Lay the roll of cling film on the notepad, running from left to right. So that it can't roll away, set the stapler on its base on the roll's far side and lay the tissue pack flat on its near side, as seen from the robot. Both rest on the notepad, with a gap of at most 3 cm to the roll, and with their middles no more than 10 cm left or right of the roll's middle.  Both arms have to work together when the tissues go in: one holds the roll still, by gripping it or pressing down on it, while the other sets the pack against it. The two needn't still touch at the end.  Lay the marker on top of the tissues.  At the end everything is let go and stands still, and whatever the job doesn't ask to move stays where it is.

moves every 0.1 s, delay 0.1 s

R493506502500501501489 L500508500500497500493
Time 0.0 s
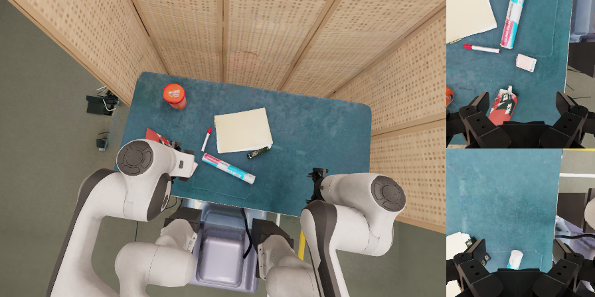C581 R577681242498600496484496401085e559594127 L454676266499600506482506402085e436595146

R486513504500501502489 L500516500500495500493
R480519506501502503492 L500522500500492500495
R479520506501503503500 L501522501500489500500
R480519506501503504500 L501520501499488500500
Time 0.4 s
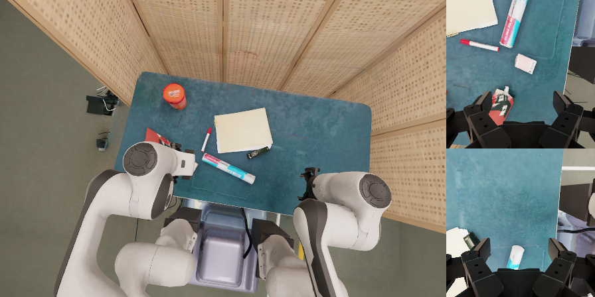C581 R571686244495600497482496402074e560593129 L454683266499600506492505400078e437595147

R479519506501503504500 L501520501499488500500
R480519507502503504500 L500521501500489500500
R480519506502503504500 L500521501500489500500
R479519506501503504500 L501521500500488500500
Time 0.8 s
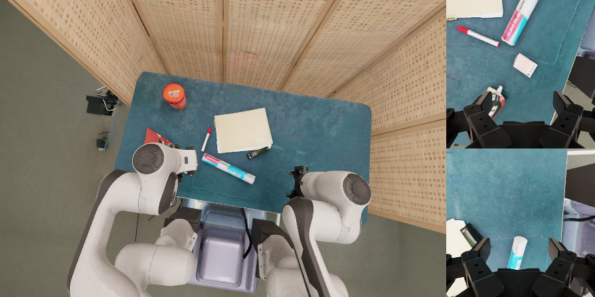C581 R563694246489599499478497403074e561592132 L454691266498600504510505401078e439593150

R479520506501503504500 L501520501500488500500
R479519507502503504500 L501520501500488499500
R480519506502503504500 L500521500499488499500
R480519505501503504500 L500521501499489500500
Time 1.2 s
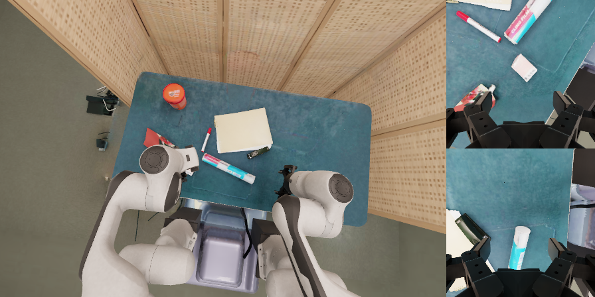C581 R554702248483598502474497404074e563590137 L454700265498600503528504404078e442592154

R479519506501503504500 L501521501500489500500
R479519507502503504500 L501521501500488500500
R479519506502503504500 L500521500500488500500
R479520506502503503500 L501520501500489500500
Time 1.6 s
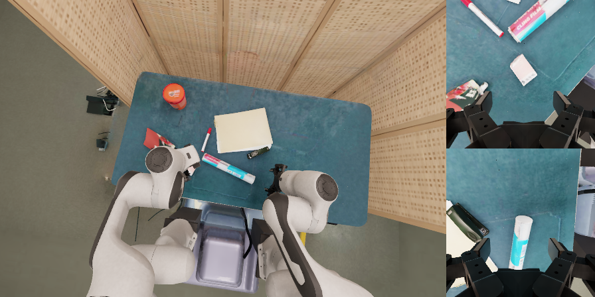C581 R546709250477597504470497405074e564588145 L454708265497600502544503410078e444590160

R480520506502502503500 L501520501500489499500
R479519506502503504500 L500521500500488499500
R480519506502503505500 L500521501500488500500
R480519506502503504500 L501521501500488500500
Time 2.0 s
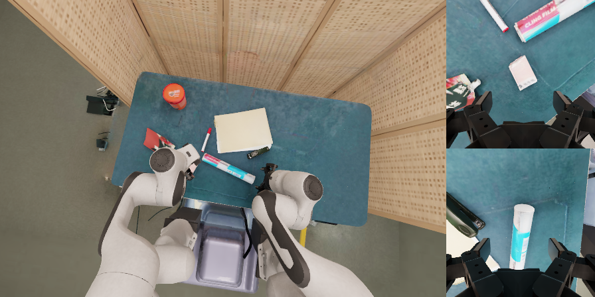C581 R537717252472596508466498406074e564587154 L454717265498600502559503420078e445588167

R480519506502503504500 L501521501500488500500
R481517507502502504500 L500521501500489499500
R484515506502502504500 L501520500500489500500
R492509504501502502500 L501512501500493500500
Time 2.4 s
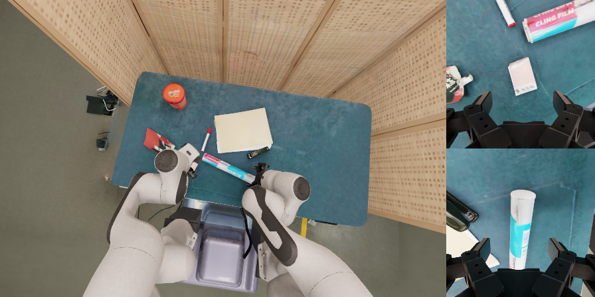C581 R529724254467594511463498407074e562587165 L454725265498600501573502431078e446587176

R493507503502502502500 L501510501500494500500
R493506503502502503500 L499510501500492500500
R493508502501502502500 L500512500500493500500
R494507503501502502500 L501510500500493500500
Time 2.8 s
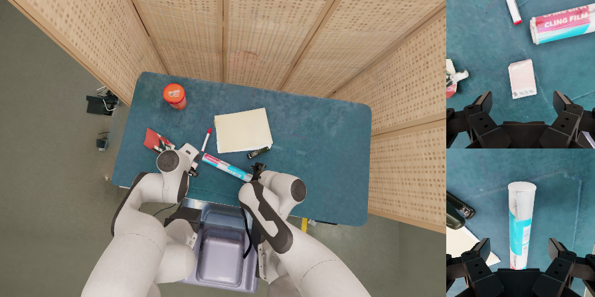C581 R526727255464592514460499408074e561587170 L454730265498600500580502440078e447587181

R494504504502502502500 L500507500500493500500
R495505502502501502500 L500508500500493499500
R498504501 L500506501500495499500
R497503502500501501500 L501506500500496500500
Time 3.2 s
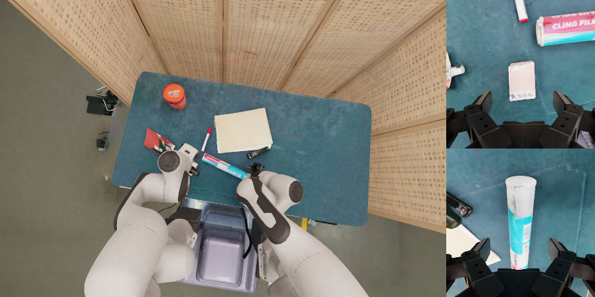C581 R524729256462591517458499409074e559587173 L454733265499600500585501448078e447587186

R496504503501502502500 L501506501500495500500
R496505502 L501506501500497500500
R499503501 L499503501
hold
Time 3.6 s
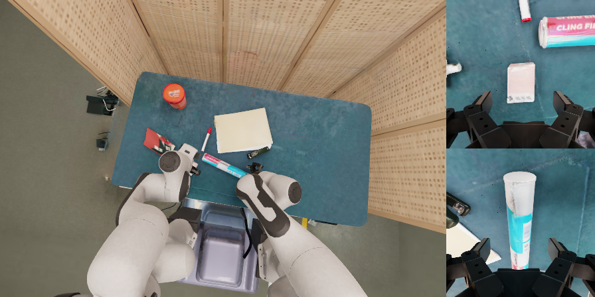C581 R522730256461590518457499410074e558588175 L455735265499600500588501453078e447587188

hold
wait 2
R500508500 L499506500
R500516500 L499512500
R500523501 L500517501
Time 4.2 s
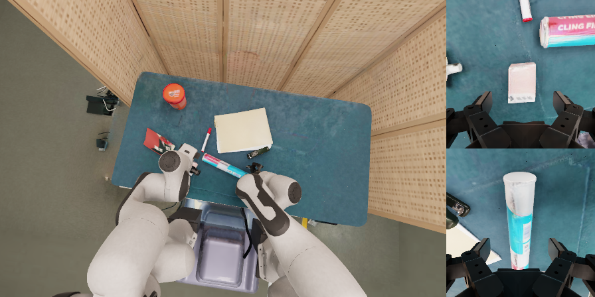C581 R522732256461590518457499410074e557588177 L454736265499600500588501452078e446587190

R499522503 L500516501
R499521502 L500515502
R499522501 L500516501
R499523501 L501520501
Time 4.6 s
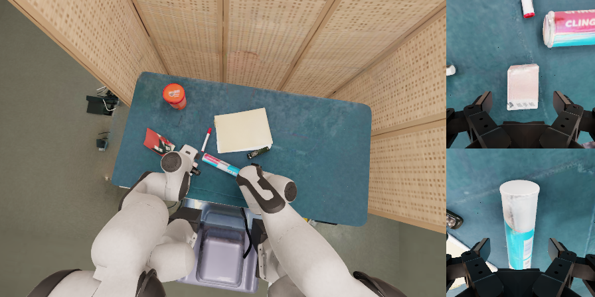C581 R522741256461590518457499410074e553591187 L454743265499600500588501452078e445588199

R499522502 L501522501
R500518502500500500460 L500519502500500500460
R500516501500500500460 L499516502500500500460
R499508502500500500460 L500508501500500500460
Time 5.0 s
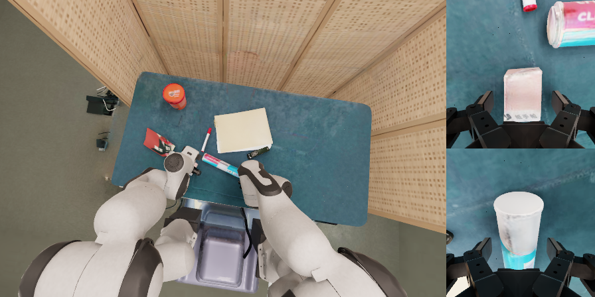C581 R522749256461591517457499410066e549595195 L454750265499600500588501452069e442591210

R499503501501500500460 L501503500500500500460
R500499501501500501460 L501500501500500500460
R500500500500501501460 L500500501500499500460
R499500500500500501460 L500501500500499500460
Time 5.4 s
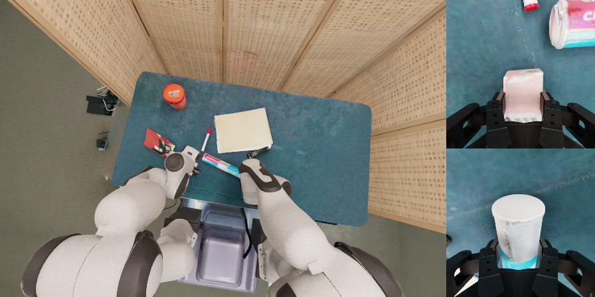C581 R522751257461590518457499410044e548596197 L454752265499600500588501452040e442592212

R499500500500500500460 L500501500500500500460
R499495500 L501496500500500500460
R499490500 L501490500
R499478500 L500479499
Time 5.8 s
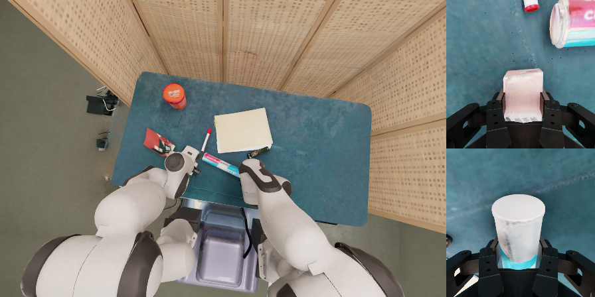C581 R522750257461591518456499410044e549596196 L454751266499600500588501452040e442592210

R500472499 L500473498
R500473499 L500475498
R500480498 L501480499
R500491499 L501491499
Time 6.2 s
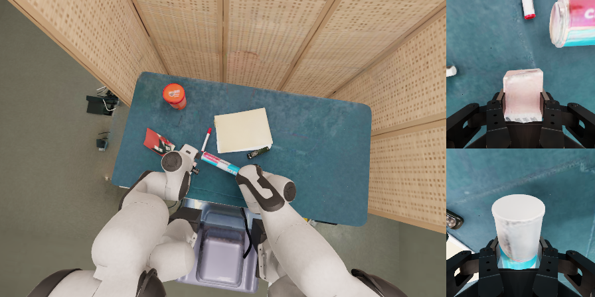C581 R522740257461590518456500410044e553591186 L454741266498600500588502452040e446588197

R500497500 L501498499
L501502499
hold
hold
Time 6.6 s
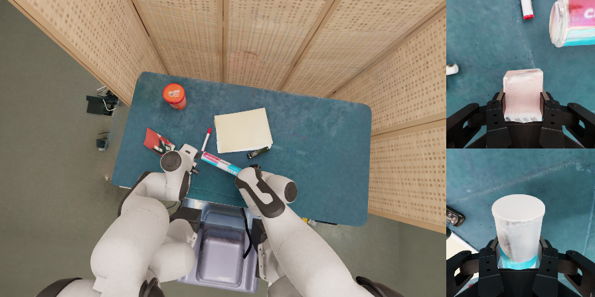C581 R522738257461591518456499410044e554590184 L454739265498600500588501452040e446588194

hold
hold
hold
hold
hold
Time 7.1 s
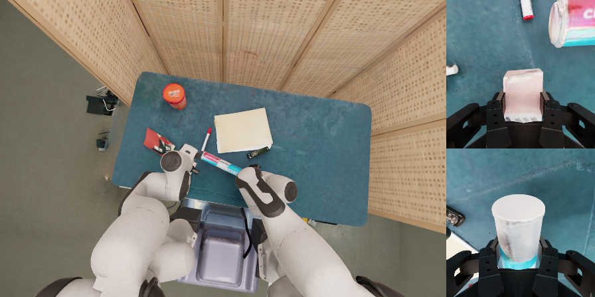C581 R522738257461590518456499410044e554590184 L454739265499600500588501452040e446588195

hold
R502493506 L507500504
R505486512500498500490 L513499509500499500490
R508483520500497501490 L519499512500497500490
R510487522500497501490 L518499511500497500490
R511493524499496500490 L517499510500497500490
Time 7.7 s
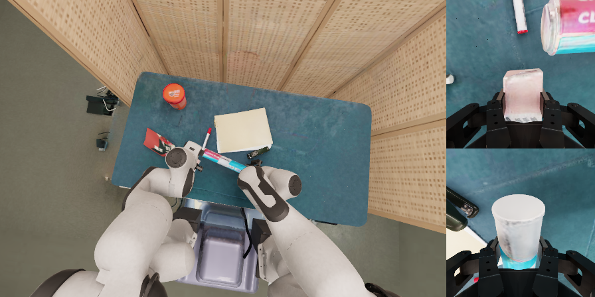C581 R525733263460590517459500409044e556590182 L460739269499600500589501455040e446588197

R510495525499496500490 L517499510500496501490
R510496526499496500490 L518499510499497501490
R510497526500496500490 L518500511499497501490
R509498525500497500490 L517500511500496500490
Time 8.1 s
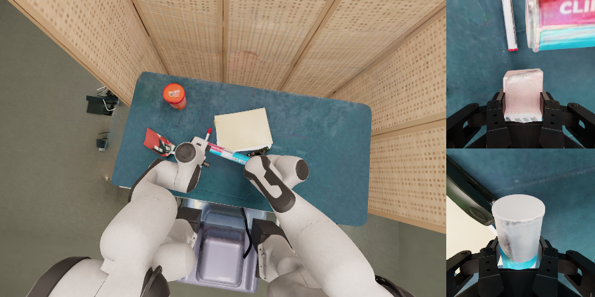C581 R529731273459590514465499406044e558591187 L468739273499600500591501459040e447589201

R509498526500497500490 L517499511500497500490
R510499526500496500490 L518499510500497501490
R511500526499496500490 L518499511500497501490
R511501526499496500490 L518500511500497501490
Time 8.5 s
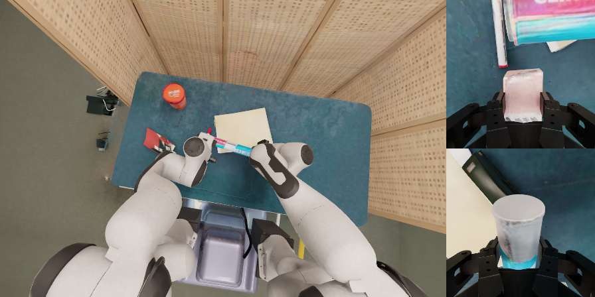C581 R533730284459590512470499405044e558593193 L475738278499600500593501464040e447590206

R510501526500496500490 L517500510499496500490
R509502526500496500490 L517499510500496501490
R509503525500496500490 L517499511500497501490
R510504526500496500490 L517500511500497501490
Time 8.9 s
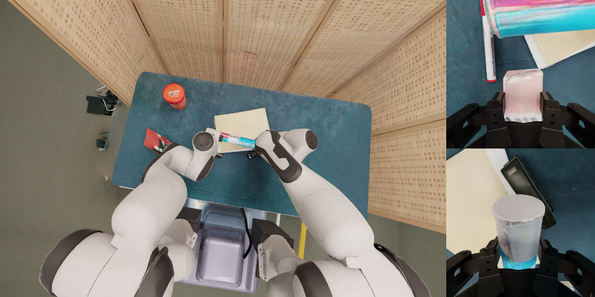C581 R538731295459590510476499403044e558597201 L483738282499600500595501468040e448592211

R510504527500496501490 L516500512500497500490
R510507525499496501490 L516500512500497500490
R509509525499496500490 L517500510500496501490
R508512524500497500490 L517500511500496501490
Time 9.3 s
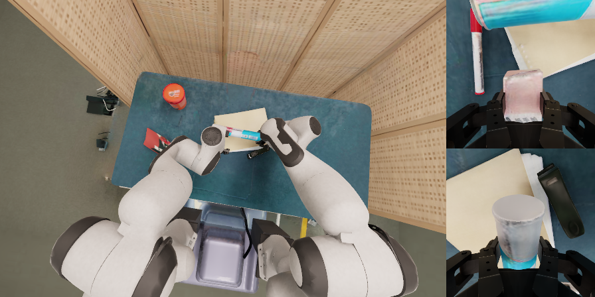C581 R542734305457590507482499402044e559603210 L490738287500600500596500473040e449594215

R507513523500497500490 L517501512500497501490
R506516516 L516501512500497501490
R504518512 L516501511500497501490
R500517506 L517501511500497501490
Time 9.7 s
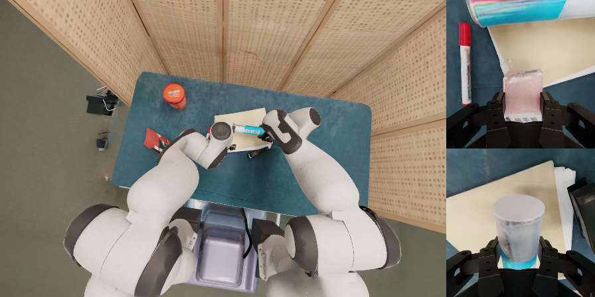C581 R546741313458590505485498401044e559610218 L498739292499600500598501478040e451597220

R498515504 L516501511500497501490
R498512501 L516503512500496500490
R499510501 L517503511500496500490
R500509501 L516505511
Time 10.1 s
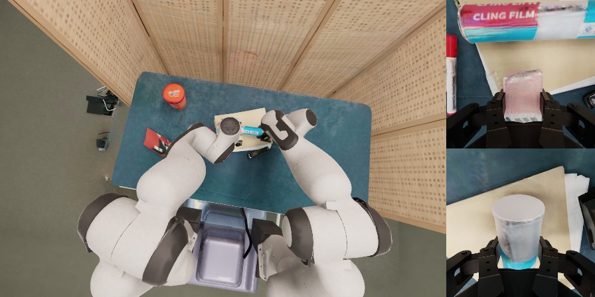C581 R546747314458590505485498401044e560613222 L505740296500600499599500483040e454600225

R499508502 L516505512500498501490
R499504502 L512511509
R499500502 L507515507
R499501501 L503511503
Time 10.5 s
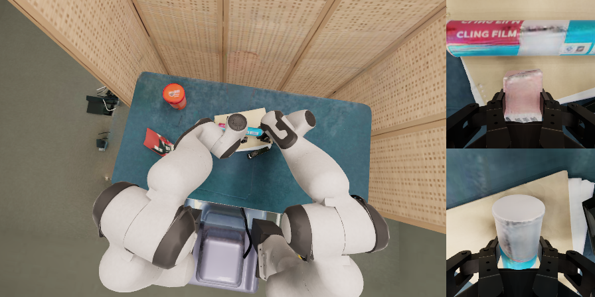C581 R546749314457590505485498401044e560615223 L511744300499600499599500485040e456604230

R499501501 L501508505
L500507505
L500510504
L501508505
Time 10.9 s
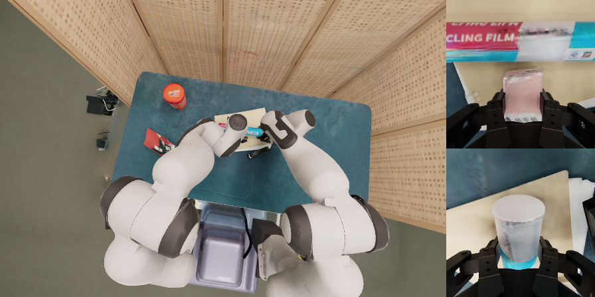C581 R546749314457590505485498401044e560615223 L512748301499600499599501485040e458607233

L501502507
L501501508
L500501505
L500501505
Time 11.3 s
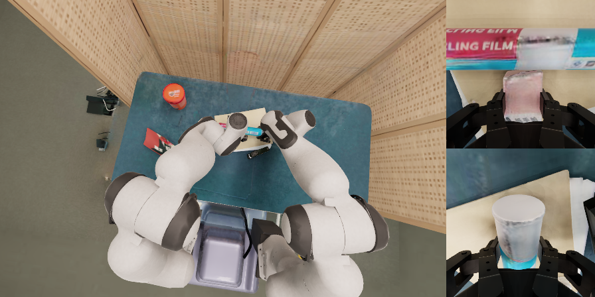C581 R546749314457590505485499401044e560615223 L512750303499600499599500485040e458609236

L500500507
L501500506
L500500504
L500499503
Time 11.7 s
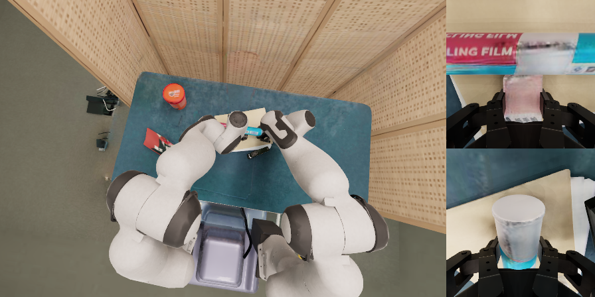C581 R546749314457590505485499401044e560615224 L512751304499600499599501485040e459610237

L500499503
L500498503
L500498503
L500499502
L500499502
L500498502
L500498502
L500498502
L500498502
L500499502
L500499502
L500498502501499500526
L500498502501499500526
L500498502501500500526
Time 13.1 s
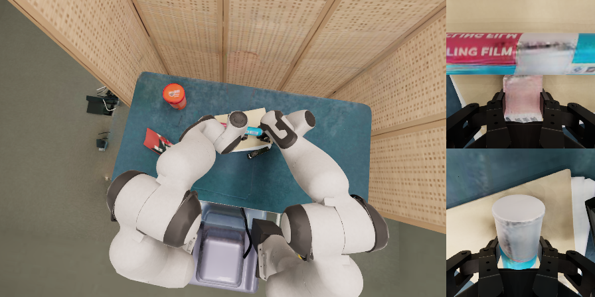C581 R546750315457590505485499401044e560615224 L513751305499600499599501486043e459610237

L499499500500500501519
R500500499500499500536 L499493497499500501510
R500499499500499500536 L500484498
R500499499500499500536 L495476497
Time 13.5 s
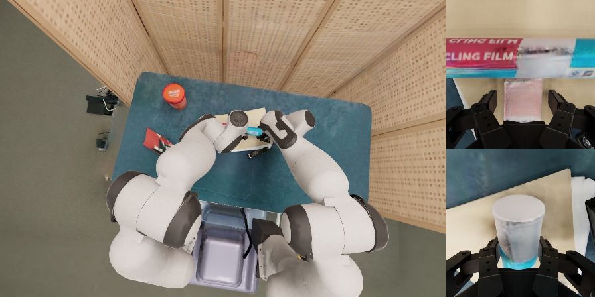C581 R546750314457590505486499401048e560615224 L513748306499600500599501486066e458609236

R501497501500501500528 L490476495
R502488502501501500519 L482484495499501499478
R502482502501500500509 L480490495499502499478
R502469499 L480495495499503500482
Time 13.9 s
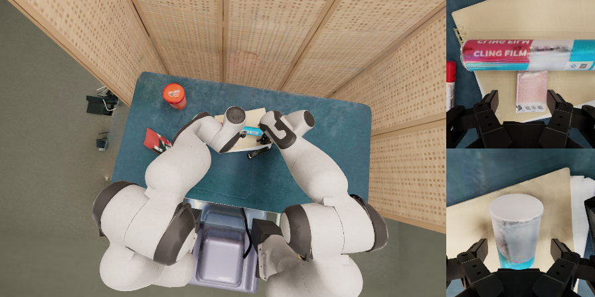C581 R545749314458590505486499401080e559614223 L508740306499600500599501485057e456604230

R502462496 L482496495499503500492
R502469496 L488497496
R501479487499498498476 L485498496499502499500
R500486479499496496476 L482498496500503500500
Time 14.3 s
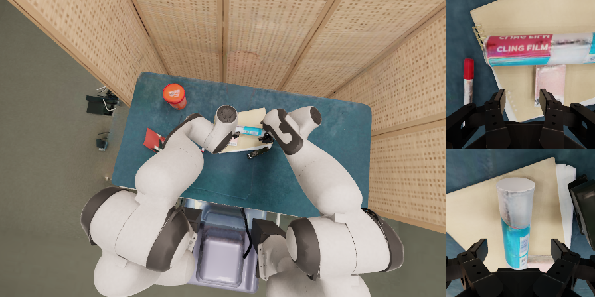C581 R545737313458590505487499401078e560607216 L500738306499600500598501482044e453602228

R499484473499493493480 L478497495500503500500
R501484474500490491490 L478497496
R502491474500489489500 L478498496499502499500
R502493475501489490500 L478500496499503499500
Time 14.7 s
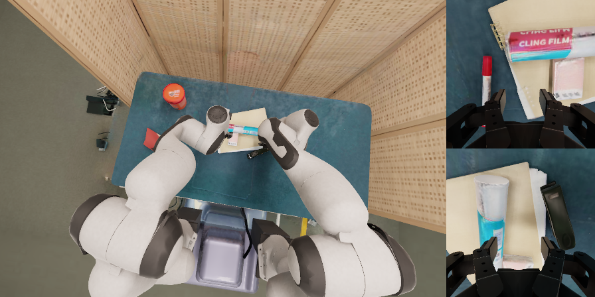C581 R544733302468595498501499400056e558602209 L492737306498600500598502478044e450600225

R501492477501489490500 L478500496500503500500
R502492480501490491500 L481499496500503500500
R502495489501495494500 L488499496
R502496491502495495500 L489500497499502500500
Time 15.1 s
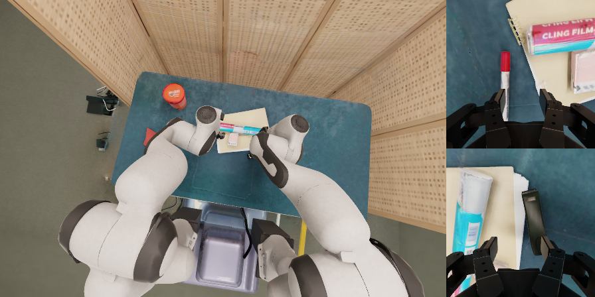C581 R544732293481598495517498401056e556598202 L483736305499600500597501474044e447598224

R504496492502493494500 L490501497
R502495491502494494500 L490500496499501500500
R501495493502494494500 L491500496500502500500
R503495494503494494500 L494500496
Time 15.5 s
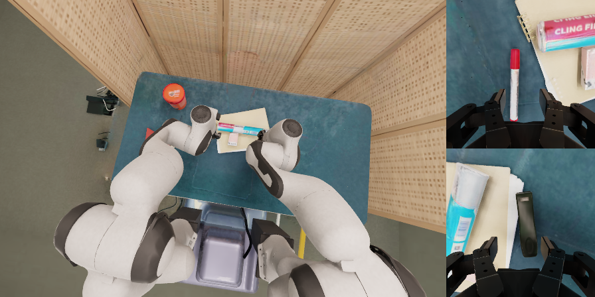C581 R544732289490599496527499404056e556596199 L479736305498600500596502472044e446598223

R503495494503494494500 L493500496499502500500
R502496496502496496500 L494500497
R502496496501498497500 L495500497
R503496496502497497500 L495500497500501499500
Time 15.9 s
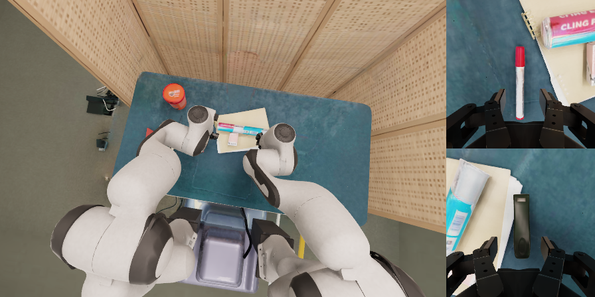C581 R544731287497600498535499406056e555595197 L476736305498600500595502469044e445597222

R502496496502497498500 L495500496
R501496498 L496500497
R502497501 L501500496
R503497502 L502500497
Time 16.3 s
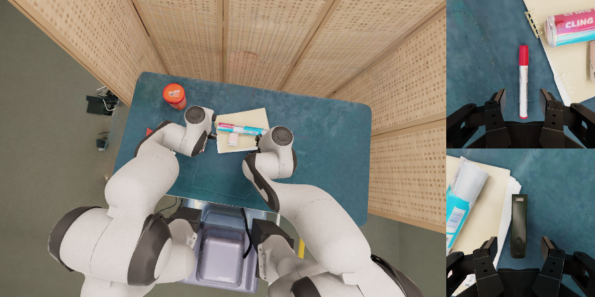C581 R544731285499600499538499408056e556594195 L475736305499600500595501469044e445597222

R502497501 L501500497
R502497501 L500500497
R502497501 L500500497
R502497501 L500500497
R502497501 L500500499
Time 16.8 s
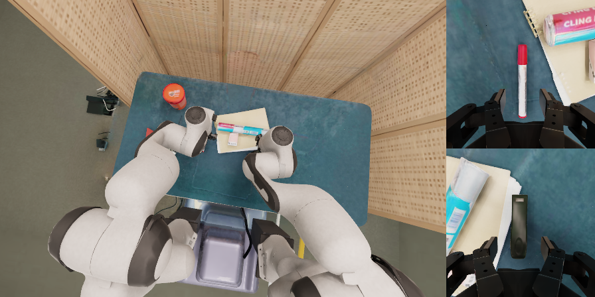C581 R544731285499600499538499408056e556594195 L475736305499600500595501469044e445597222

R501497500
hold
hold
hold
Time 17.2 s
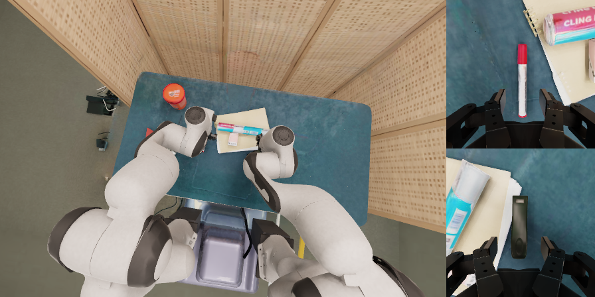C581 R544731286499600499538500408056e556594195 L475736304499600500595501469044e445597222

hold
R500509500500501500500 L501509500
R500518501 L501518501
R499527502 L501525502
R499528503500501500500 L500526503
R499524503 L500522502
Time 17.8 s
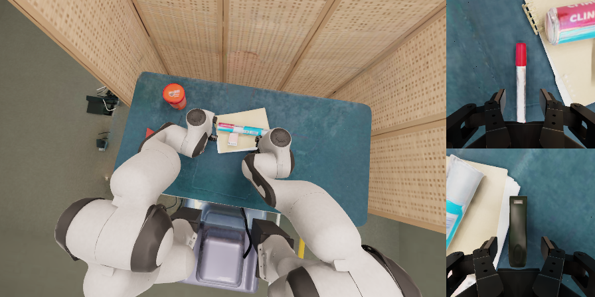C581 R544738285500600499537499407056e554597200 L475744304500600499595500469044e445600227

R499521503 L500521501
R499517502 L499517501
R499514501 L499514502
R500508502500500500460 L500508502500500501460
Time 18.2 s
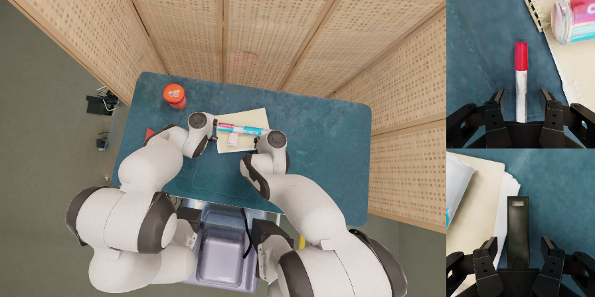C581 R544746285500600499537499407056e552600205 L475751304500600499595500469044e445604232

R500504502500500500460 L500504501500500501460
R500501502501500500460 L500501501500500501460
R500501501500500500460 L499501501501500501469
R500501500500500500467 L499501501501500501479
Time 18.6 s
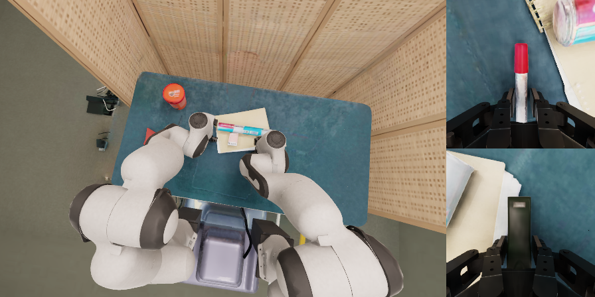C581 R544748286500600499537499407030e551601207 L475753304499600499595500469018e446605233

R500501501500500500473 L499501500500500500486
R500501501500500500473 L499501500500500500486
R500501501500500500473 L499501500500500500486
R500496501 L500496500
